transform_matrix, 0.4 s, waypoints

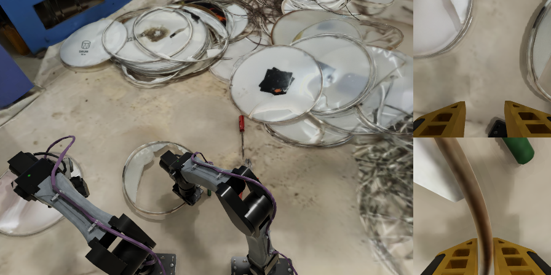R 220 62 46, -3 -2 -100, -62 -79 3, 10. L 156 392 215, 25 13 -96, 45 -89 -1, 32. Camera -116 -5 945, 56 1 -83, 3 -100 1
right matrix: 0.787 -0.616 -0.034 0.220 -0.617 -0.787 -0.015 0.062 -0.018 0.033 -0.999 0.046; gripper: 0.010
left matrix: 0.858 0.450 0.249 0.156 0.429 -0.893 0.135 0.392 0.283 -0.009 -0.959 0.215; gripper: 0.032

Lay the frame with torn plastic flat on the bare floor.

right matrix: 0.801 -0.598 0.015 0.225 -0.598 -0.801 0.021 0.071 -0.001 -0.026 -1.000 0.025; gripper: 0.000
left matrix: 0.850 0.450 0.272 0.154 0.420 -0.893 0.163 0.392 0.316 -0.024 -0.948 0.224
